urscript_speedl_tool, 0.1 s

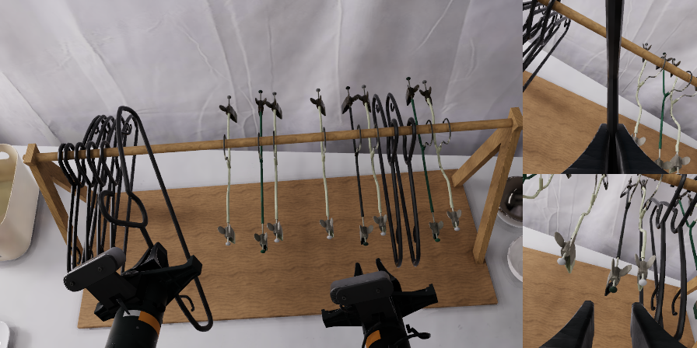R 110 764 324, -3 36 93, 96 -24 12, 25. L -202 668 319, -2 41 91, 88 -42 21, 3. Camera 1075, -6 83 56, 100 8 0

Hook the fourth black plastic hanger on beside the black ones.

speedl(in_tool([-0.095, 0.093, 0.029, -0.08, -0.16, 0.43]), a=5) # right
rq_move(187) # right
speedl(in_tool([-0.061, -0.101, -0.044, 0.07, 0.05, 0.26]), a=5) # left
rq_move(255) # left
